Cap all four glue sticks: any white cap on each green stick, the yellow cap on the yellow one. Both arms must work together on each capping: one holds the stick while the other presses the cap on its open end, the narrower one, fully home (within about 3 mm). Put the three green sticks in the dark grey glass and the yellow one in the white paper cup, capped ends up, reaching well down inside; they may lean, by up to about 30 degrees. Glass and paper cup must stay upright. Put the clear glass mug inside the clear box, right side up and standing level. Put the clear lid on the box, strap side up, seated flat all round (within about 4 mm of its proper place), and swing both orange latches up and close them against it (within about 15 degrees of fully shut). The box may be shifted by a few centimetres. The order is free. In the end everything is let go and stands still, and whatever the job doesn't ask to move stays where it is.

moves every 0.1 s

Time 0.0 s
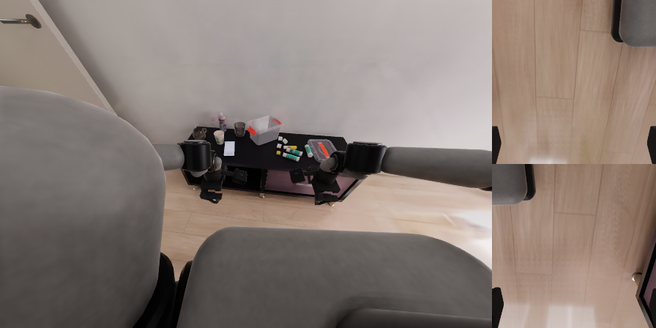C546 R562609322501600502505498600090e614523266 L472611324500600501496501400089e414524273

B505500500
B510500498
B515500497
B518500497
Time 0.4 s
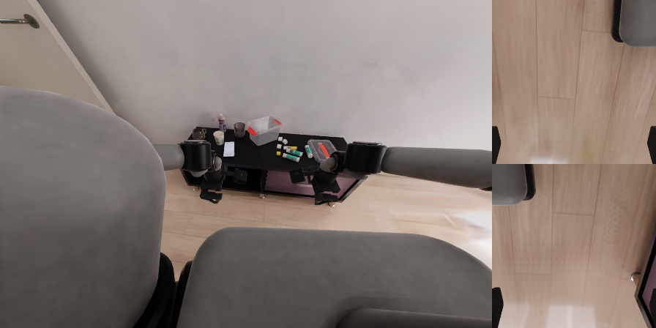C546 R562609323501600502505498600090e614523267 L472611325500600501496501400089e414524274

B519500497
B519500497
B519500497
B519500497
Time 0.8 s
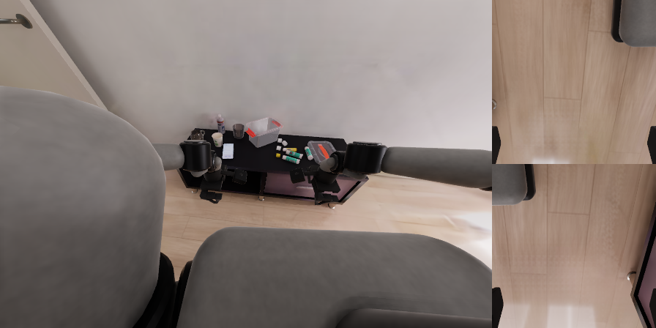C546 R563611321501600502506498600090e615525264 L473612323500600501495501400089e415526272

B519500497
B519500496
B519500496
B519500496
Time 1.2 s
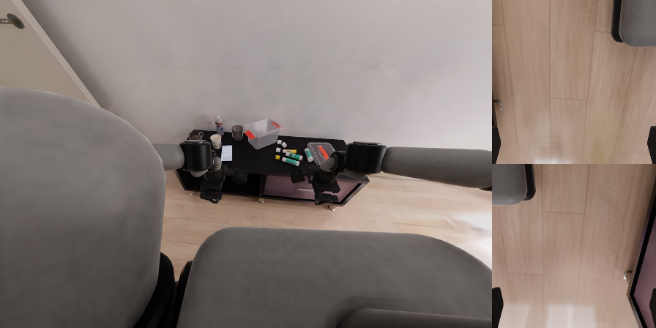C546 R565616321501600502505498600090e618530264 L475618323500600501496501400089e417531272

B519500497
B519500497
B519500497
B519500497
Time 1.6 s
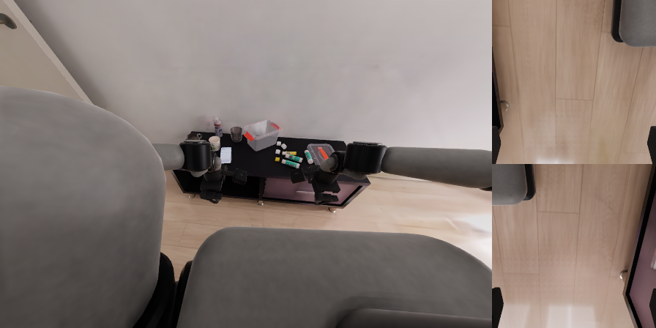C546 R566614321501600502506498600090e618527264 L476615323500600501495501400089e418528272

B519500496
B519500496
B519500496
B519500497
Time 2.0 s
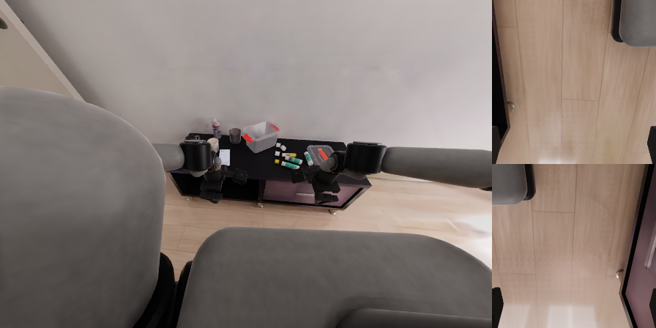C546 R563609324501600502506498600090e615522267 L473610326500600501495501400089e415524275

B519500497
B519500497
B519500497
B519499496
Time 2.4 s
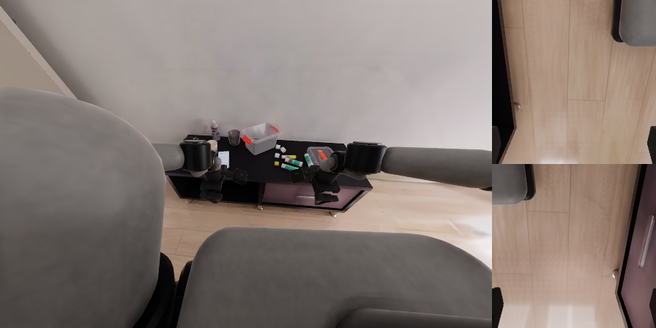C546 R562617319501600502505498600090e614531262 L472619321500600501496501400089e414532270

B519499496
B519499497
B519500497
B519500497
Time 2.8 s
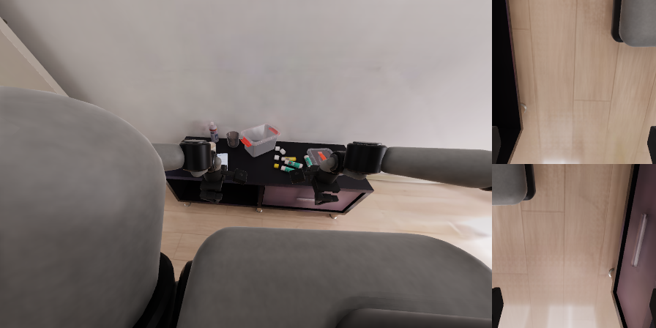C546 R565611315501600502507498600090e617525258 L475613318500600501494501400089e416526268

B519500497
B519499496
B519499496
B519499496
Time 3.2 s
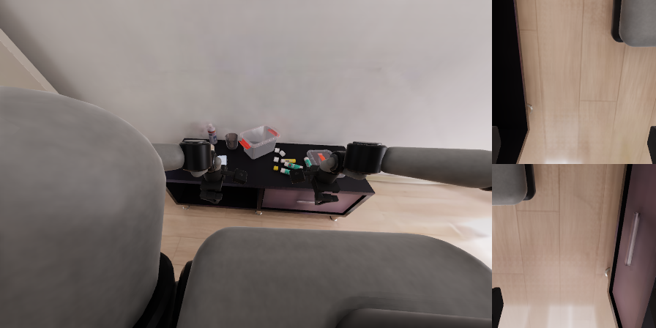C546 R563612325501600502506498600090e615525269 L473613328500600501495501400089e415526277

B519500497
B519500497
B519500497
B519499497
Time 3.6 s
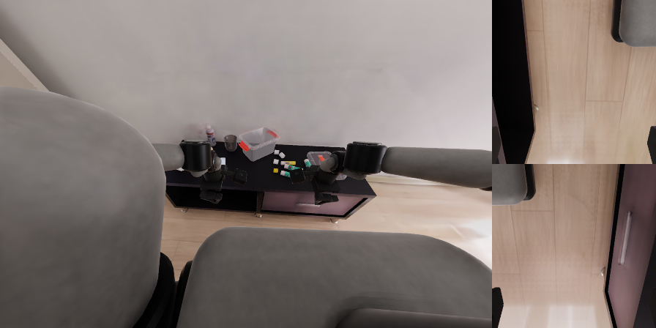C547 R563613318501600502506498600090e615527261 L473615320500600501495501400089e415528270

B519499497
B520499496
B520499496
B520500496
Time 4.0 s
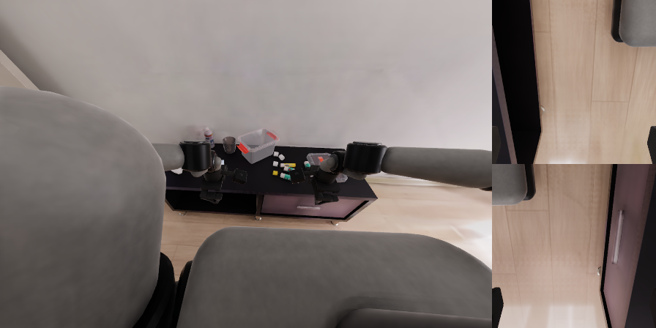C546 R562616321501600502506498600090e614529264 L472617324500600501495501400089e414530273

B519500497
B519500497
B519499497
B519499497
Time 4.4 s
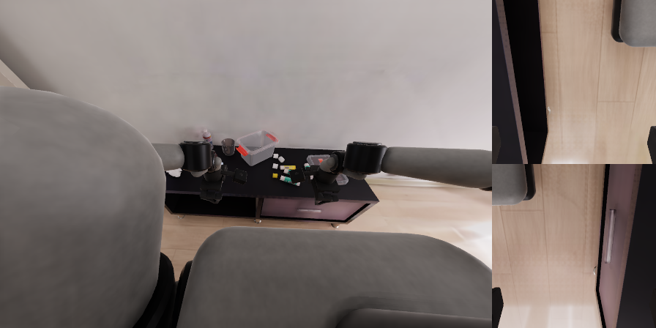C546 R564612319501600502505498600090e617526263 L474614321500600501496501400089e416527270

B519499496
B519499496
B519500496
B519500497
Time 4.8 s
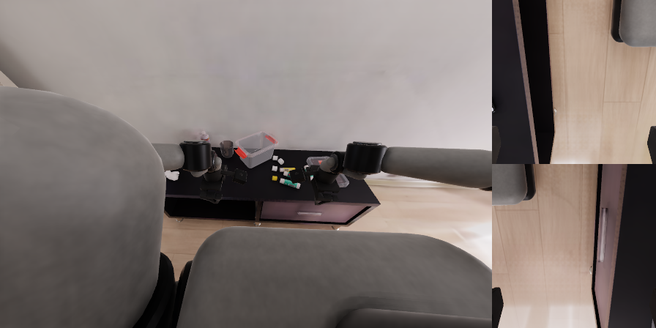C546 R563612321501600502506498600090e614525264 L473613324500600501495501400089e414526273

B519500497
B519499497
B519499496
B519499497
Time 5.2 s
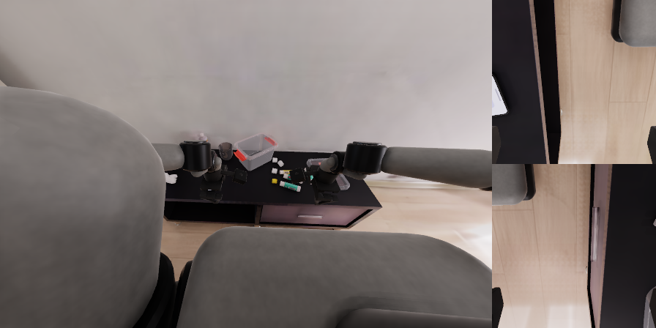C546 R563612319501600502507498600090e615526262 L473614322500600501494501400089e415527272

B519499496
B519500496
B519500497
B519500497
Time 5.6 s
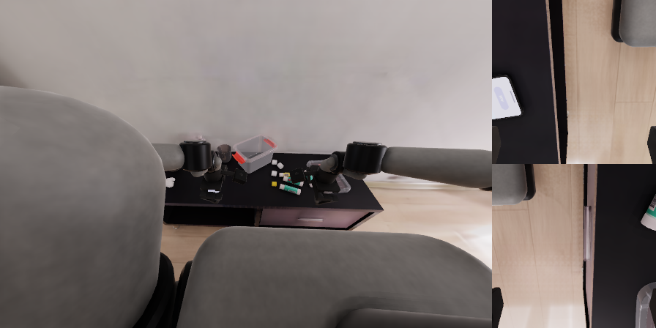C545 R562614322501600502507498600090e613527265 L472615325500600501494501400089e413528275

B520499497
B520499496
B520499496
B519499497
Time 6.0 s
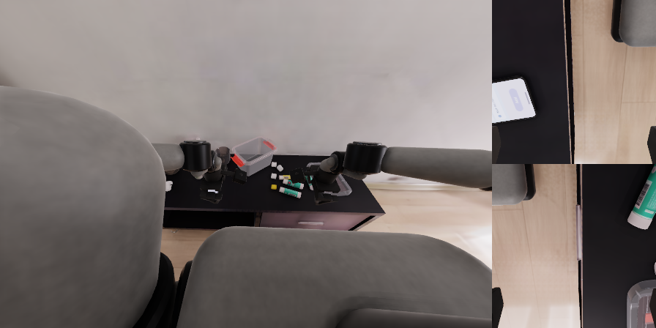C547 R564614318501600502506498600090e616527262 L474615321500600501495501400089e416528270

B519500497
B519500497
B519500496
B519500496
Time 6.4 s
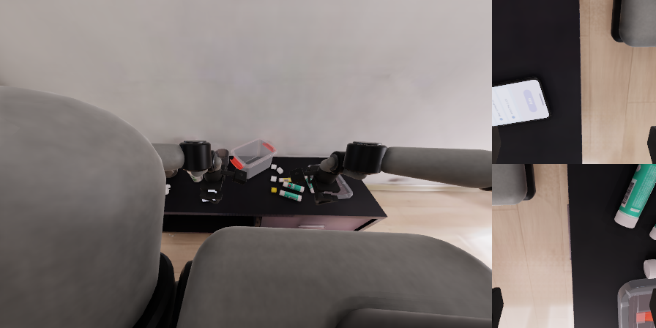C546 R564614320501600502506498600090e616527263 L474615323500600501495501400089e415528272

B519499496
B519499497
B519499497
B519499497
